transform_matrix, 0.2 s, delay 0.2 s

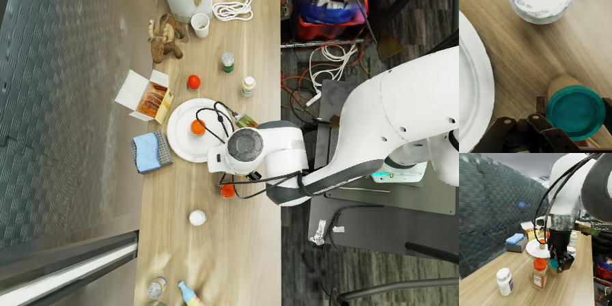R 470 144 48, 0 1 -100, -85 52 0, 51. Camera 473 254 932, 4 -17 -99, -98 -18 -1
matrix: -0.522 -0.853 0.003 0.470 -0.853 0.522 0.006 0.144 -0.007 0.001 -1.000 0.048; gripper: 0.051

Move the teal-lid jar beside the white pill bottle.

matrix: -0.523 -0.853 0.003 0.470 -0.853 0.523 0.006 0.144 -0.007 0.001 -1.000 0.082; gripper: 0.011
